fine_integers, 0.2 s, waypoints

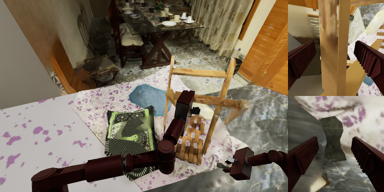R 546 -484 27, 18 23 -96, 81 -59 0, 50. L 691 -203 471, 85 -50 -17, -20 0 -98, 59. Base. Camera 257 2 921, 71 1 -70, 0 -100 -2
54596,-48419,2735,-26585,-13549,-4009,5015,69077,-20336,47144,-11048,17159,-15269,5872,0,0,0

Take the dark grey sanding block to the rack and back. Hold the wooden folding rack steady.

54639,-48324,2281,-26618,-13598,-3983,4619,69314,-20659,47119,-11072,17133,-15234,5562,0,0,0
